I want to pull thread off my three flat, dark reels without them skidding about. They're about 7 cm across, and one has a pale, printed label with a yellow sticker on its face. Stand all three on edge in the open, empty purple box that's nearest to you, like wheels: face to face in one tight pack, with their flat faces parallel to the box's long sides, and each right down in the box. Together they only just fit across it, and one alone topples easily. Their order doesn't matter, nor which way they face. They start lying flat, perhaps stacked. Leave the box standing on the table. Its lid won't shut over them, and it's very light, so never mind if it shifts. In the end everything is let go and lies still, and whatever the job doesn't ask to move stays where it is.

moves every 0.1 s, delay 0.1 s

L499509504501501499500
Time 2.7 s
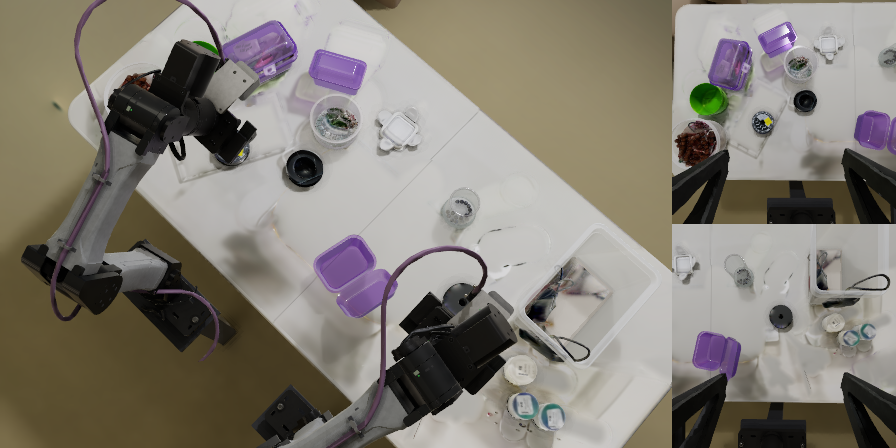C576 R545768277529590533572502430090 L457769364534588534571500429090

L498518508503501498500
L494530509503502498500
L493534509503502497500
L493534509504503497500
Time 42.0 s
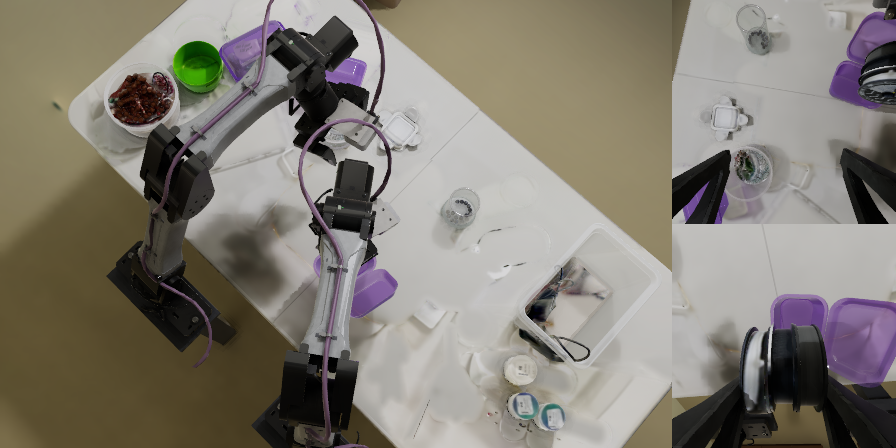C576 R502806318497600506556507418055 L506797363541586470442499419087

R501508489492501498490
R500505492494500499490
R500502495497500499490
R500500498
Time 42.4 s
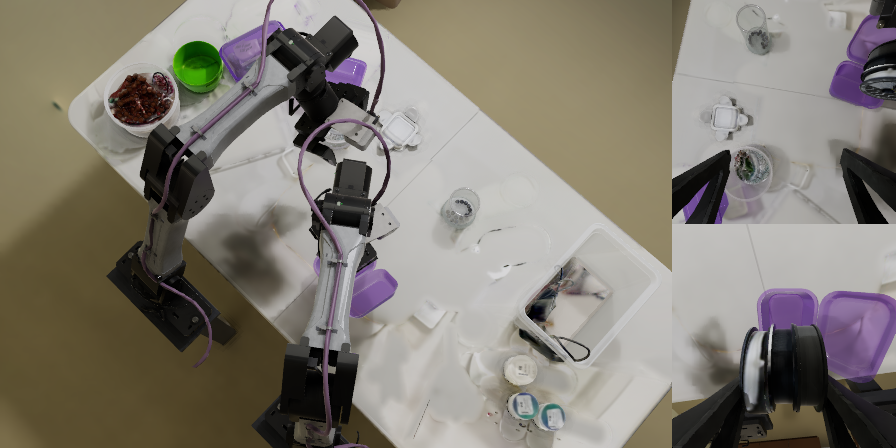C576 R502808315498600499555500417055 L506797363541586470442499419087

hold
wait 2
R502506503
R504513506502501500490
R505524507
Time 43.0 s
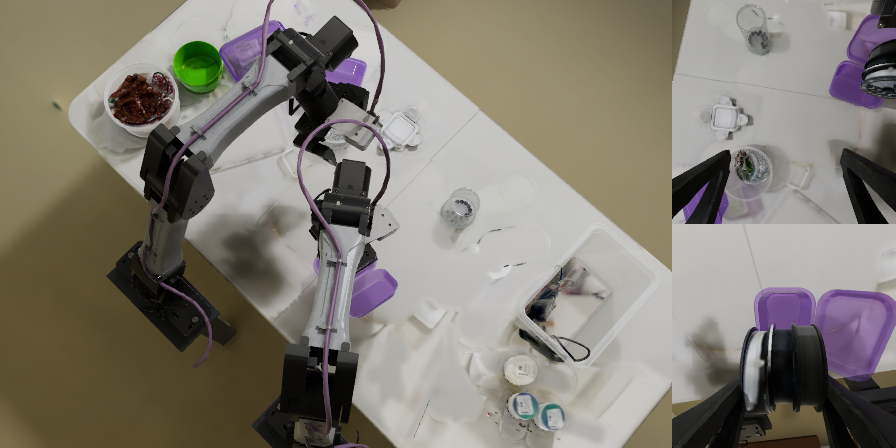C576 R502808315499600499555499417055 L506797363541586470442499419087

R506534505
R505540502
R504537503
R503528504
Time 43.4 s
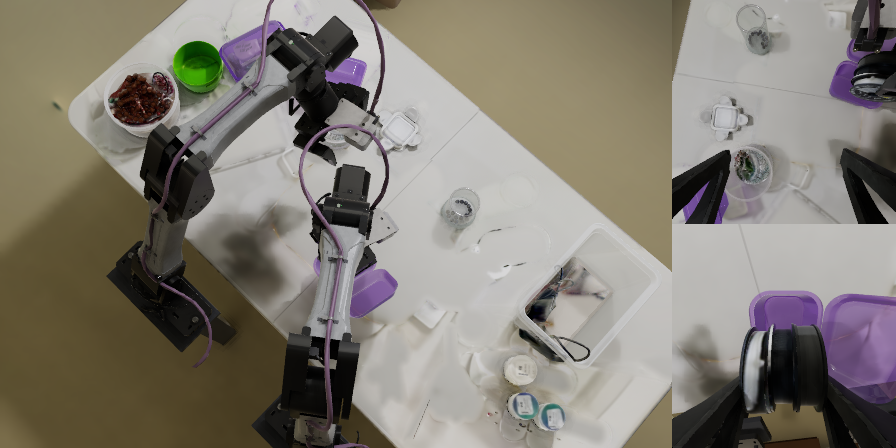C576 R502817315499600498555499417055 L506797363541586470442499419087

R504523505502500500490
R503520504
R503520502
R503519500
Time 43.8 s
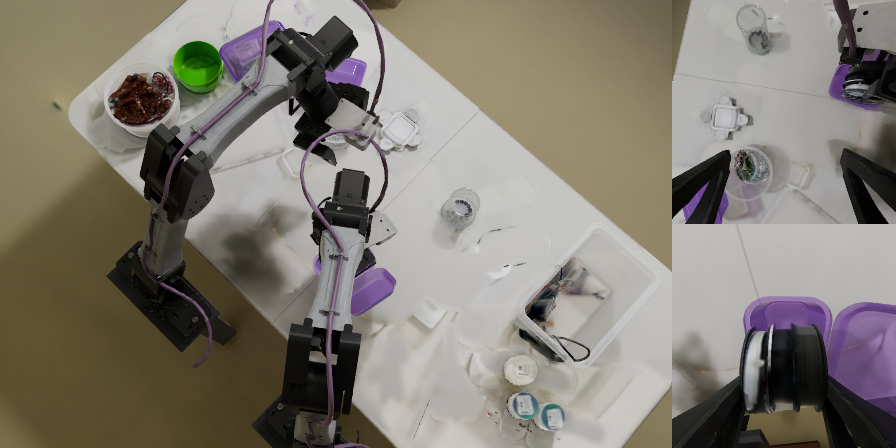C576 R502823316499600499555500417055 L506797363541586470442499419087

R503517499
R503514499
R502514499
R502515499
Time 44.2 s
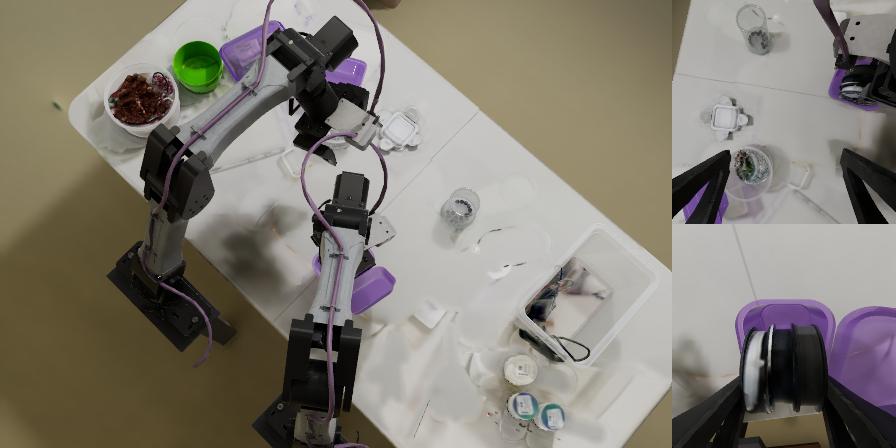C576 R503826316499600499555500417055 L506797363541586470442499419087

R502516498
R502513498
R502510498
R502508498
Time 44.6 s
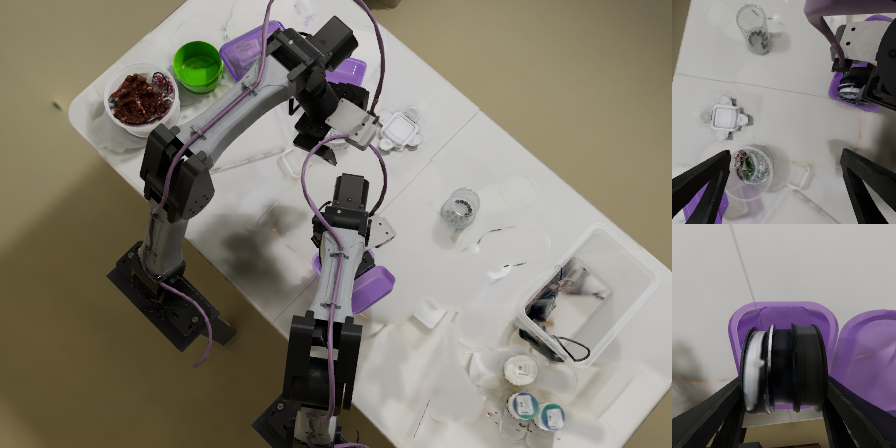C576 R503828316499600499555500417055 L506797363541586470442499419087

R502508498
R502508497
R502507497
R502506497
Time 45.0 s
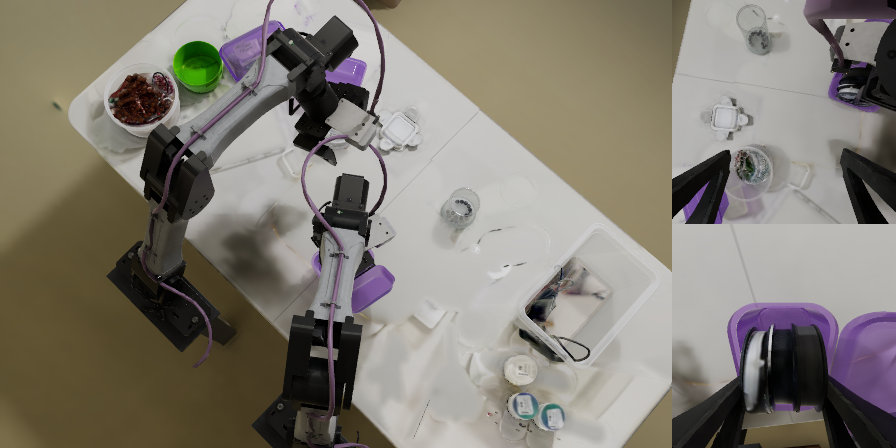C576 R503828316499600500555500417055 L506797363541586470442499419087

R502506496
R501506496
R501506496
R501506496
R501505496498500500514
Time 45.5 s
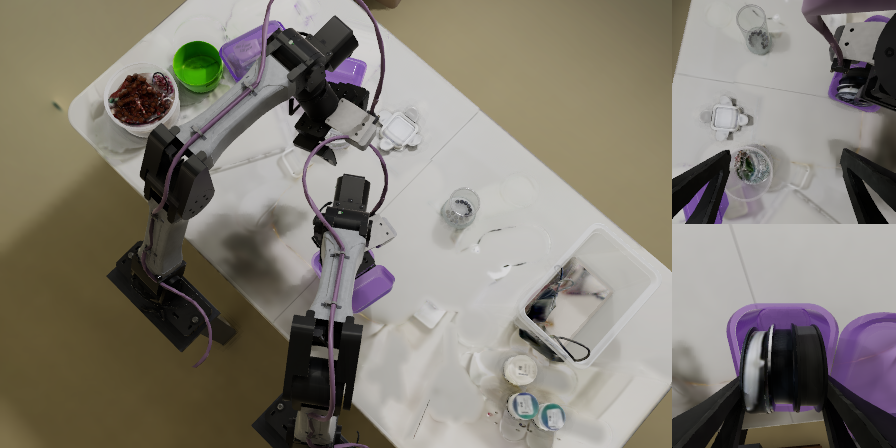C576 R503828316499600500555501416055 L506797363541586470442499419087

R501504496497500500513
R501504496498500500511
R501501498
R501492497499500500500
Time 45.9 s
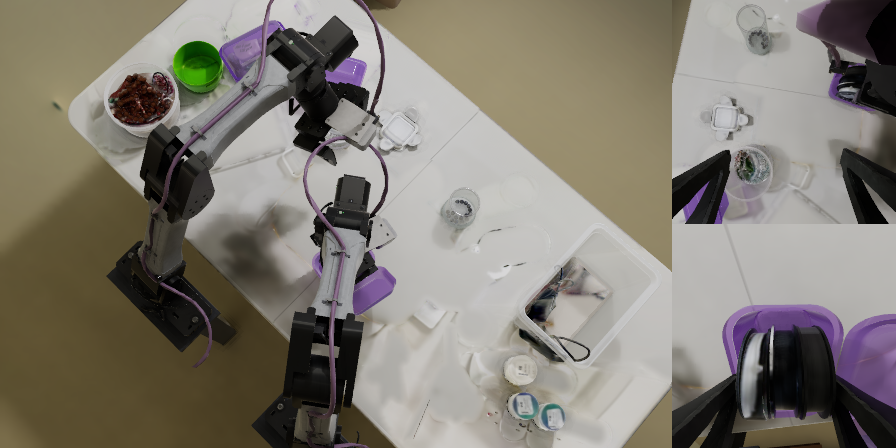C576 R503830316499600499555500416067 L506797363541586470442499419087

R501486496498500500500
R500478494
R500470495498500500500
R500456497499500500511
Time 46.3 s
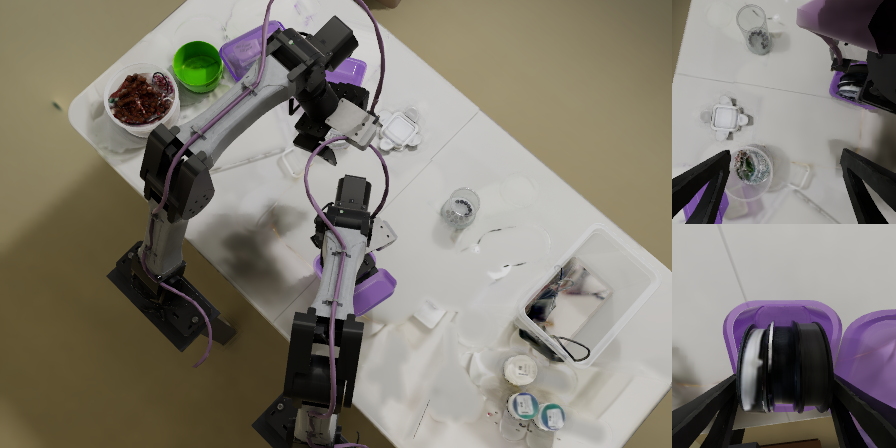C576 R503829314498600496554498416067 L506797363541586470442499419087

R500444500501500500511
R500439501503500500515
R500439500503500500509
R499452496501499500508
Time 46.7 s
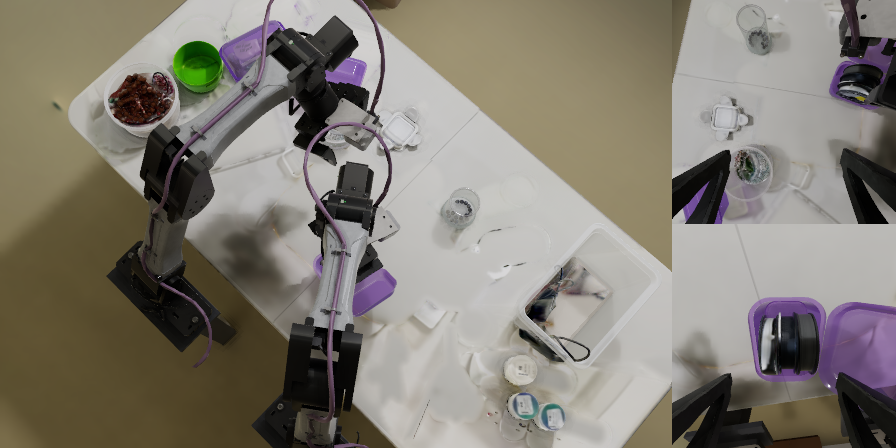C576 R503816317498600497554499416084 L506797363541586470442499419087

R498463495
R498475493
R498482494
R498486496
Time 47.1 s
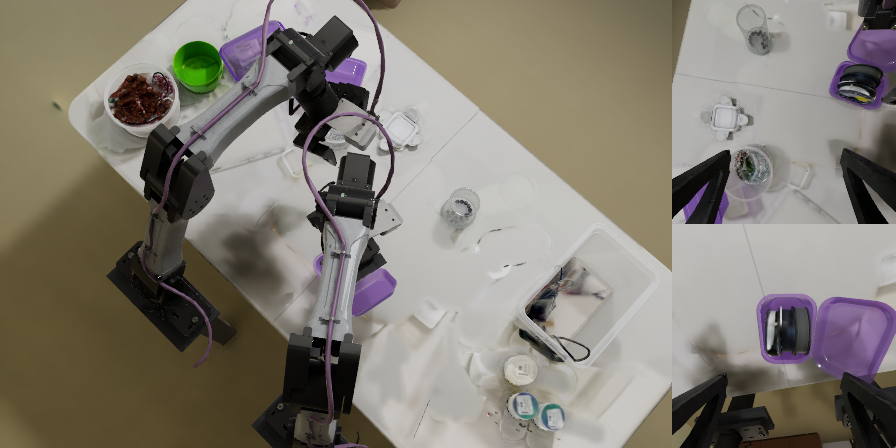C576 R503808316498600497554498416089 L506797363541586470442499419087

R499487498
R499487499503500500500
R499487500503500500500
R499487501504500499500
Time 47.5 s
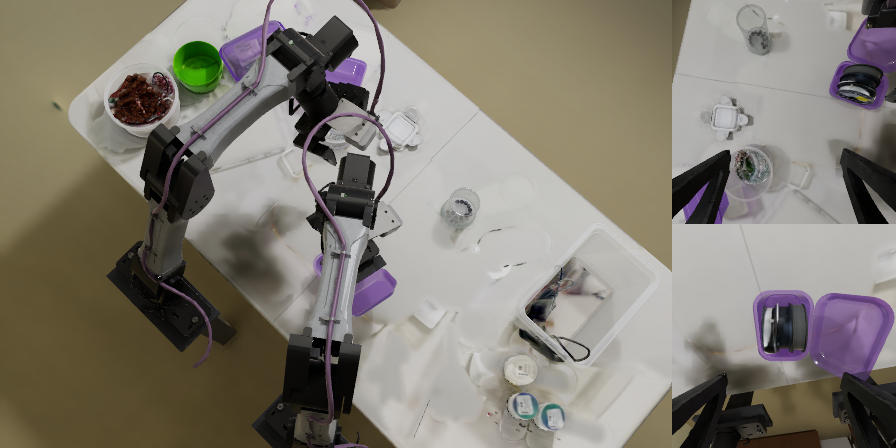C576 R503808316498600495554497416089 L506797363541586470442499419087

R499489501503500499500
R500493501
hold
hold
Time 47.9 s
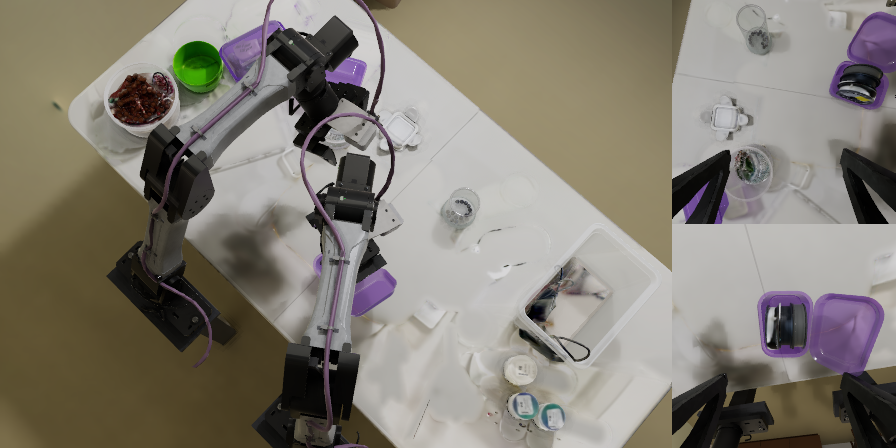C576 R503804316499600498554500416089 L506797363541586470442499419087

R500502500
R500502500
R500502500
R500502500
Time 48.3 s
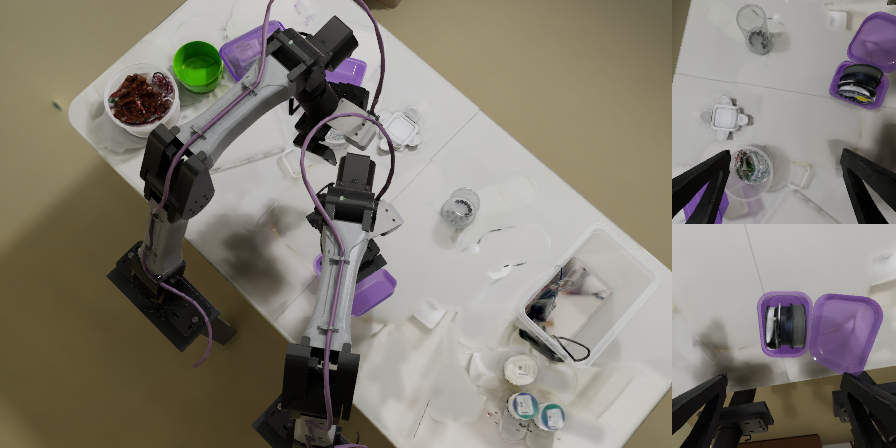C576 R503804316499600498554499416089 L506797363541586470442499419087

hold
hold
hold
hold
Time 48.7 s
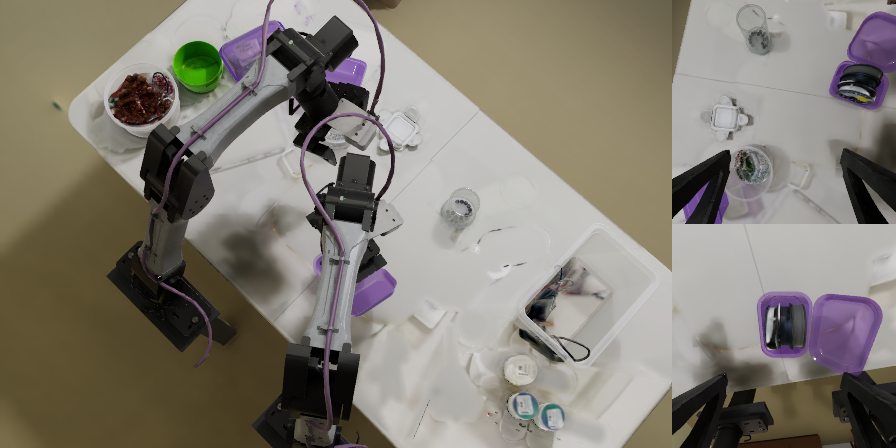C576 R504804316499600498554499416089 L506797363541586470442499419087

hold
hold
hold
hold
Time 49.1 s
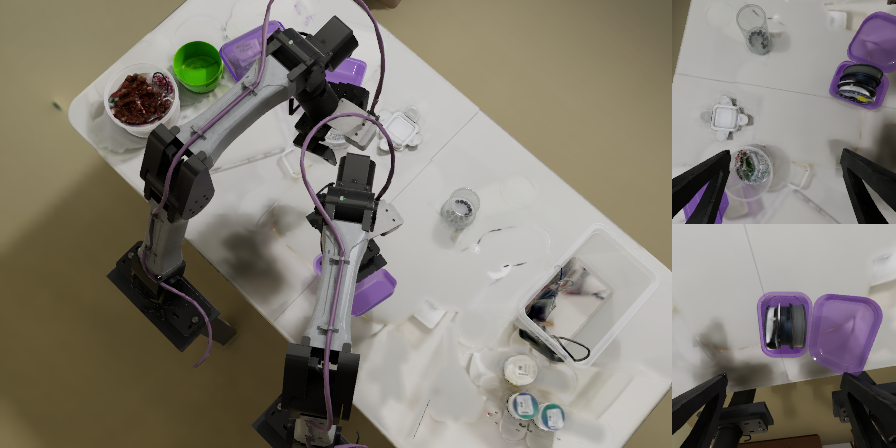C576 R504804316499600498554499416089 L506797363541586470442499419087

hold
hold
hold
hold
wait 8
done
